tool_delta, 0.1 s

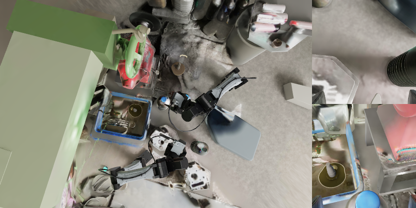R 70 1159 184, -79 50 35, 39 -2 92, 63. L 129 1243 -71, 40 76 51, 87 -15 -46, 63. Camera 1502, 0 99 14, 100 0 0

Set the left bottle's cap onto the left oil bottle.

R500500500500500500499 L482424496522494453485
